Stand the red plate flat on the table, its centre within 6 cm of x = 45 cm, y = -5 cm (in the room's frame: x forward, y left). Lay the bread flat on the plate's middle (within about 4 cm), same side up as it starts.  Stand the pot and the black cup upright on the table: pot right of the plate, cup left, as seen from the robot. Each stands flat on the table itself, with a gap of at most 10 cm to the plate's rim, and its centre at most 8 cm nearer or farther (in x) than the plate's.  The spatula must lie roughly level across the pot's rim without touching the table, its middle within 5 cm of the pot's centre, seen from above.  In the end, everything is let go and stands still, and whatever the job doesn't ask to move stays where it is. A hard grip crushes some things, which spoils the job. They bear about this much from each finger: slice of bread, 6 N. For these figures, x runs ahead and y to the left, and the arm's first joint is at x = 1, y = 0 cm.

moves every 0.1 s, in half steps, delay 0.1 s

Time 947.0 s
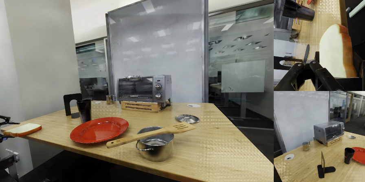C508 R346558385588529538485592464059e333431332

R502458501
R503468499
R506482496494502500460
R505494493494502500460
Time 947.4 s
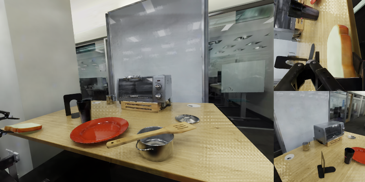C508 R345552386587530539484592464050e335427330

R505502493494504498461
R504504495494504498471
R503504497494504500480
R503504497494504500490
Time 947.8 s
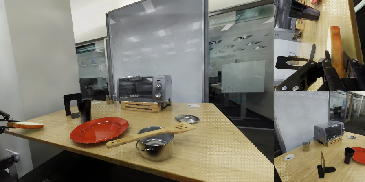C508 R346552386587530539484592464017e336426330

R503504497494504500500
R501504496496504500500
R500502496
R500502496
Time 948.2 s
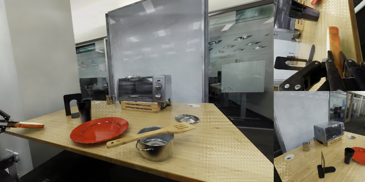C508 R346553386588530537484591463016e336426330

hold
hold
R496500500
R499476508
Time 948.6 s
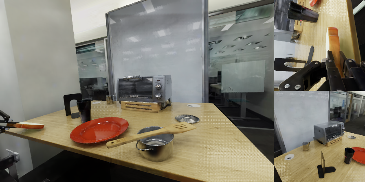C508 R346553385588531536484591462016e337426330

R503452514
R506434517
R508422518
R509440510
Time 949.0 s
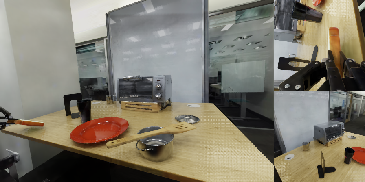C508 R346546388588530536484591463016e338424329

R510464502
R511484494
R511496489
R510500491
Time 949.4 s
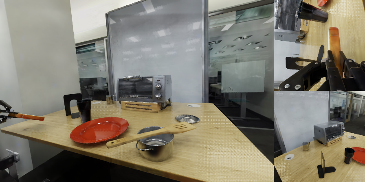C508 R346541389588531536483591462016e341420328

R509500493
R507498494
R503498497
hold
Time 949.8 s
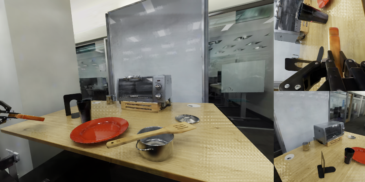C508 R347541388588530536484591462016e341420327

hold
hold
R499504504
R499504504
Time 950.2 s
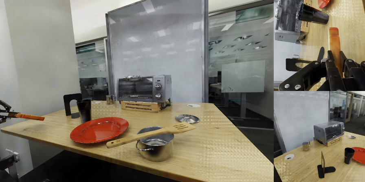C508 R347541388588530536484591462016e341419327

R499506504
R499506504
R499504504
R499504504
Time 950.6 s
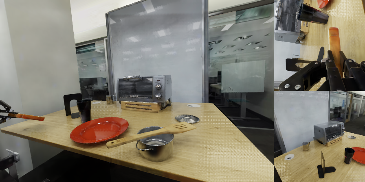C508 R347541388588531536484591462016e341419327

R499502504
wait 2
R535476492503500499500
R572452481504502501500
R604428470506504502500
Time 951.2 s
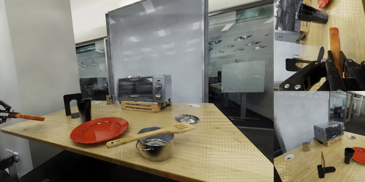C508 R350540387588530536484592463016e344417325

R620410463507506505500
R625402461508506507500
R626402459509504510500
R615416459507502509500
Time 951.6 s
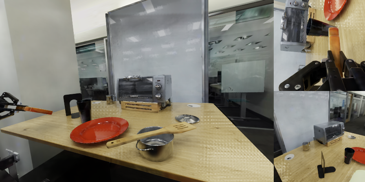C508 R369527382590529533482593468016e356407317

R607430463507502509500
R598442465505502509500
R593454470505502509500
R595462473506502507500
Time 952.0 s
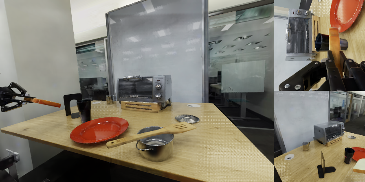C508 R384520378589531532478593471016e368399306

R596466475506502507500
R598474476506502507500
R597480478506504507500
R597482478506504507500
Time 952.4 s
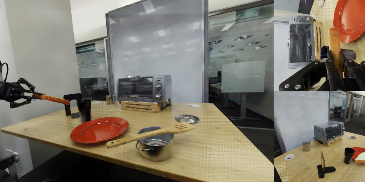C508 R399517374590531532476594474016e377396298

R596486480506504507500
R596488480506504507500
R596488480506504507500
R596490480507504505500
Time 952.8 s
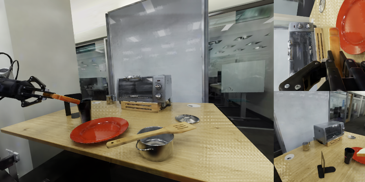C508 R413517371590533530474594476016e384395291

R597492483509504506500
R597494483509504506500
R595504484509504506500
R594514485509506506500
